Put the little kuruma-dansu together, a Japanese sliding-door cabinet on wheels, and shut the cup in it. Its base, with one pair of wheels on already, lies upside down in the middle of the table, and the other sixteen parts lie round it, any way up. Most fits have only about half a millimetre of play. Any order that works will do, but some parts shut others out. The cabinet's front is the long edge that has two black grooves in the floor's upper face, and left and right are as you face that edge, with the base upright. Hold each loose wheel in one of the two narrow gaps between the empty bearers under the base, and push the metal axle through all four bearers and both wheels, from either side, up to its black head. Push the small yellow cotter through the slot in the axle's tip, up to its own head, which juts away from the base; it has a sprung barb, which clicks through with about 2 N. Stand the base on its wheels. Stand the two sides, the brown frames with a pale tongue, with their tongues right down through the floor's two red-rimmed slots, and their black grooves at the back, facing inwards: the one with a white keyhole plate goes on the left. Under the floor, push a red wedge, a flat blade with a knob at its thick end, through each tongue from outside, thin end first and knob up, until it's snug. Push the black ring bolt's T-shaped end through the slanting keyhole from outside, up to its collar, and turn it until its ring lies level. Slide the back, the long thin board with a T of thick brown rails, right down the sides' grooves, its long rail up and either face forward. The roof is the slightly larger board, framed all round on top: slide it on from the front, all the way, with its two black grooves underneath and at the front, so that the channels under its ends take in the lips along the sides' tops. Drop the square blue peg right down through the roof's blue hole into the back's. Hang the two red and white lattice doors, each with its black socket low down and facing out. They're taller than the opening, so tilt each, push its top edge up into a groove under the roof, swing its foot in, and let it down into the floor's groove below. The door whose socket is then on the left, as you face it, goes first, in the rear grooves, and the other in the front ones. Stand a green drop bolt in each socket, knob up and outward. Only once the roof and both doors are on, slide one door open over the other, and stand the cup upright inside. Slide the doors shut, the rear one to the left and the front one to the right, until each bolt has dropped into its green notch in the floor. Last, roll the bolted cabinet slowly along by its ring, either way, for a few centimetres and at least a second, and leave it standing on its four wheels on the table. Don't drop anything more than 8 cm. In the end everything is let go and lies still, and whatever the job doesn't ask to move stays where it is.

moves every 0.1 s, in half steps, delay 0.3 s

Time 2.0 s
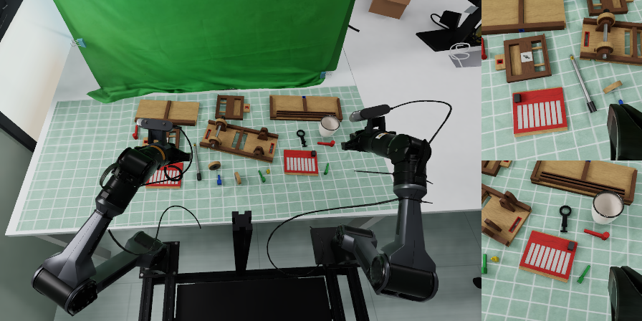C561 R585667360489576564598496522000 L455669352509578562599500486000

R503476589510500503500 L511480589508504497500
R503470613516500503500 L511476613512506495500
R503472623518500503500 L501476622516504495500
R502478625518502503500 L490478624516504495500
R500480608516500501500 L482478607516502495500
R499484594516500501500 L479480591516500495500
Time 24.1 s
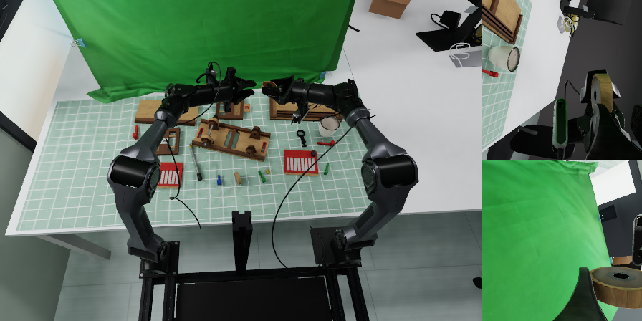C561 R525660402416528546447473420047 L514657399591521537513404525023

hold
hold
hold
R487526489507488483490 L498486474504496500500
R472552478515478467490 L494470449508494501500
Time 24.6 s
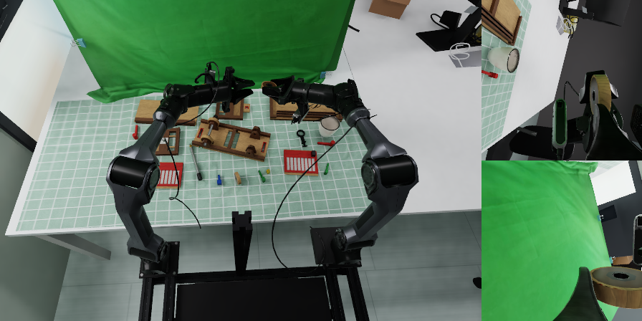C561 R525660402416528546447473420047 L513657400590521537512404525023

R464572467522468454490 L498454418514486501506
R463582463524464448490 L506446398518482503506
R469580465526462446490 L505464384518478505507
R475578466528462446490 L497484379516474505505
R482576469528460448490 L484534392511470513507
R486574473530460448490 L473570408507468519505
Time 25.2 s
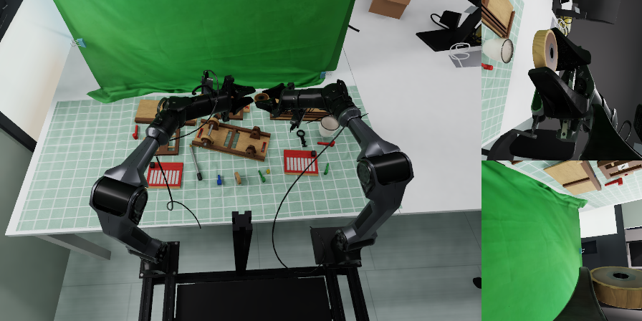C561 R519672397418545535458495409047 L513649383588519543512402518029

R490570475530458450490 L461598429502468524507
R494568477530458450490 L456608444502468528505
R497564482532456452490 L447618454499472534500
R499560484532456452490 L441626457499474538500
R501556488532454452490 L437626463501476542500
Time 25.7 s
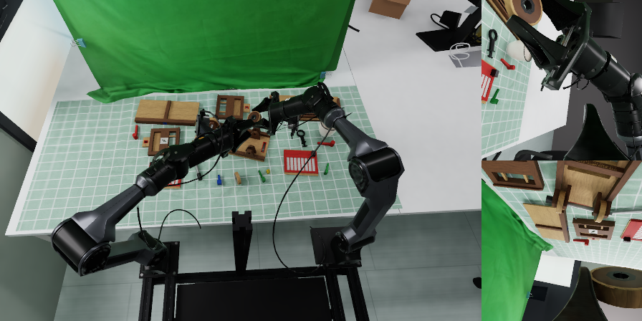C561 R514687390429567523491523403047 L510659360577525559520403515039

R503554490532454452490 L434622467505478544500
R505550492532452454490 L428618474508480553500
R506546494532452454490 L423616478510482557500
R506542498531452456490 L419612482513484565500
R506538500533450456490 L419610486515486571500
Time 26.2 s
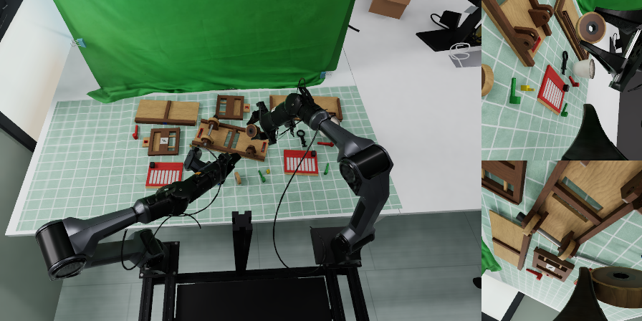C561 R513699386447583517532538413047 L498685349558545568544413521040

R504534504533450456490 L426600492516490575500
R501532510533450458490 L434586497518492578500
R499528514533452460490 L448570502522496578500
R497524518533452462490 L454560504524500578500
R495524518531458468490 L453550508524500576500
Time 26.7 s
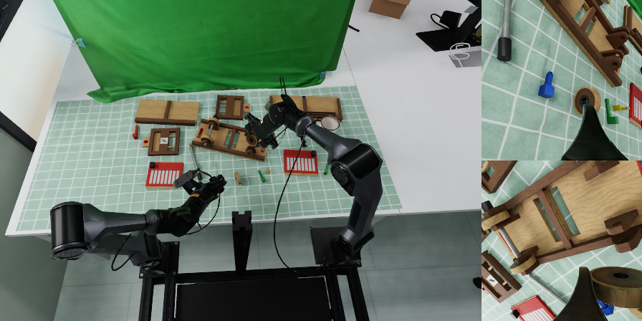C561 R514708384468593519571537440047 L483708344528560575577439520040

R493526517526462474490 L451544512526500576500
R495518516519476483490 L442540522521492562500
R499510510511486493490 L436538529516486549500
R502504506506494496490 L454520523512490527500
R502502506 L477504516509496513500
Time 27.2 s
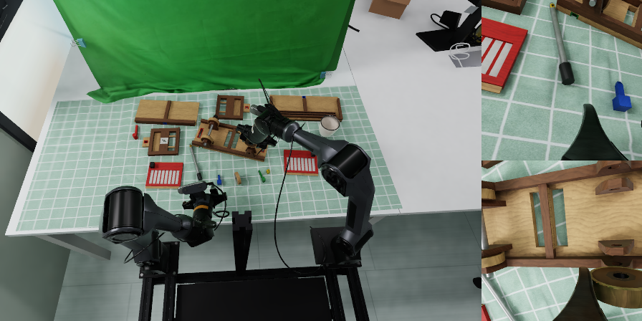C561 R513714385483594528592526470047 L473722344496557582598485515040

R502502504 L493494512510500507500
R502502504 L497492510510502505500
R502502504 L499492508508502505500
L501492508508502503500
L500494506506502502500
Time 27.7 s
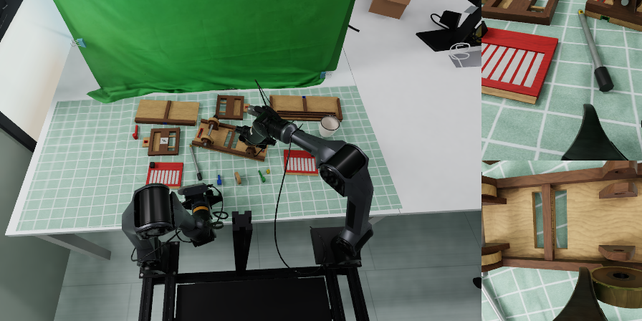C561 R513714386484594530594524474047 L467727346483554583598499520040

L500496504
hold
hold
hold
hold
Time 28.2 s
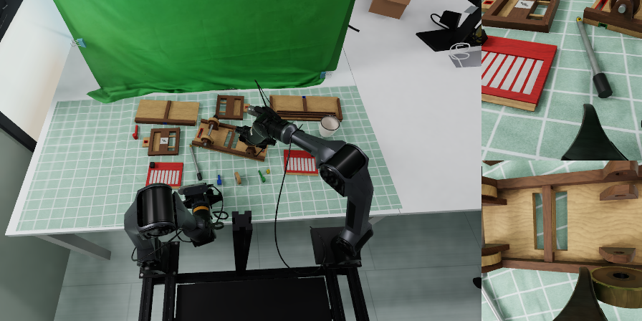C561 R513715386484594531594524475047 L467726347483551584598500520040

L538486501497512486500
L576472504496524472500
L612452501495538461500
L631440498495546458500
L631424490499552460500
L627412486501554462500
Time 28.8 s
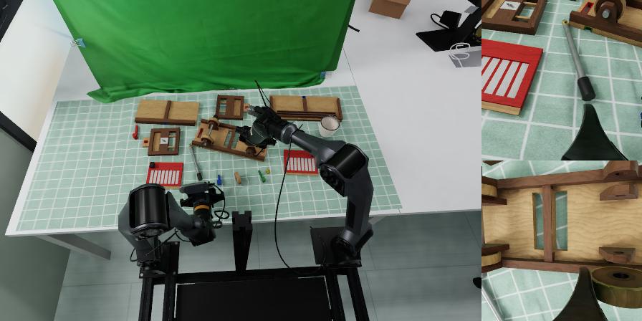C561 R513715386484594531594524475047 L472723348493552585599492513040

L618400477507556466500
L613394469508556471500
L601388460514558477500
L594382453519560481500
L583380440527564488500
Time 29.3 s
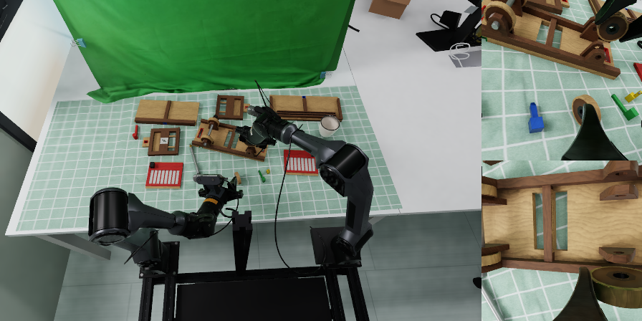C561 R513715386484594531594524475047 L496707346536547581592466479040

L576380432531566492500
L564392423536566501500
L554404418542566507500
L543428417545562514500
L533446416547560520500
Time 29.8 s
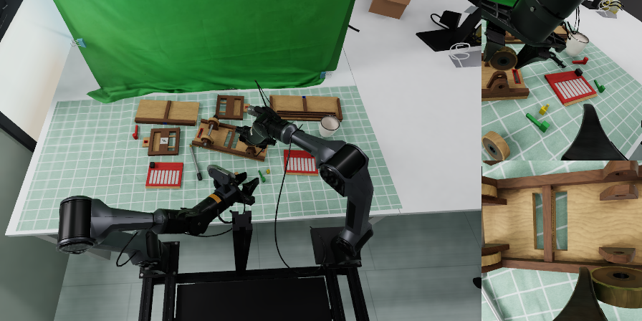C561 R513715386484594531594524475047 L513686336571530564570463439040

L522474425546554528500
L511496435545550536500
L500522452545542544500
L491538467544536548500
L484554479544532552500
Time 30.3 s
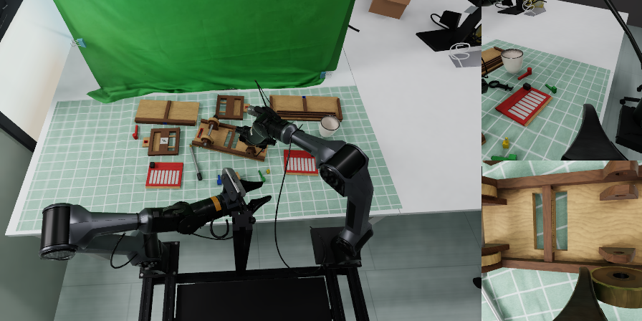C561 R513715386484594531594524475047 L521677319590528535536498407040

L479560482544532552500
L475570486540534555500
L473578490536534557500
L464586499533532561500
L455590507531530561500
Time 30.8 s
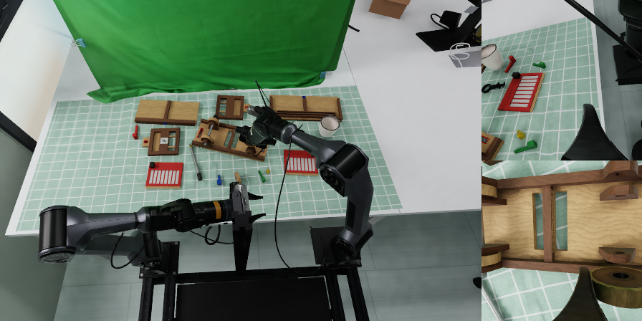C561 R513715386484594531594524475047 L518688314584548525510531406040

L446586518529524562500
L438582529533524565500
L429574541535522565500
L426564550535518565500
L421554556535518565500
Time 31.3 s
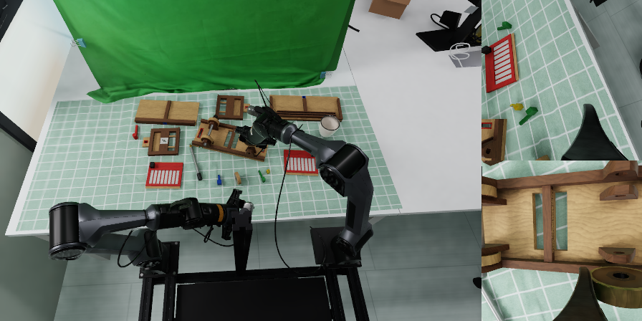C561 R513715386484594531594524475047 L507708315559577523468549419040

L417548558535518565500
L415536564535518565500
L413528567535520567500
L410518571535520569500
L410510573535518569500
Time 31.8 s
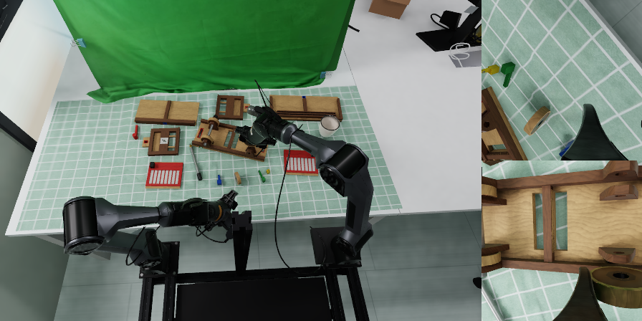C561 R513715386484594531594524475047 L494720324529589536438546437040

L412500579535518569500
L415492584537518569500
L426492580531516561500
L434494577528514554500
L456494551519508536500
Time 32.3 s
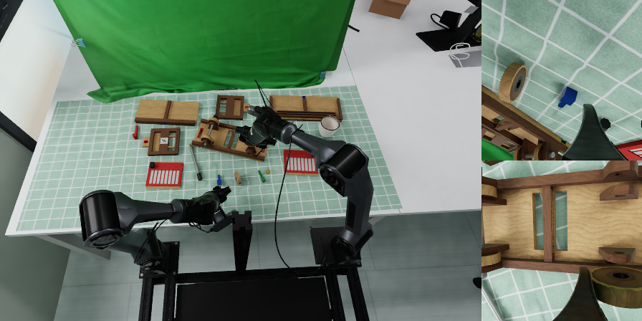C561 R513715386484594531594524475047 L478723338498584554413525457040

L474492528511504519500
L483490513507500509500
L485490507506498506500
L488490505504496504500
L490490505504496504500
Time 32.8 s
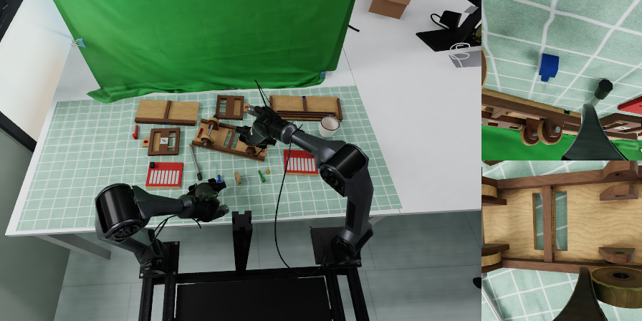C561 R513715386484594531594524475047 L470724349484574565406507468040

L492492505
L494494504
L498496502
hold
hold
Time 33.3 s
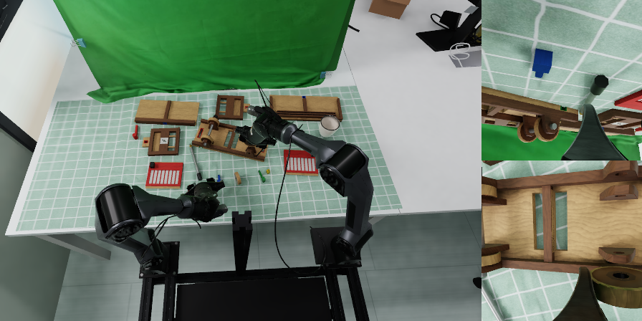C561 R513715386484594531594524475047 L469723349481573566406505467040

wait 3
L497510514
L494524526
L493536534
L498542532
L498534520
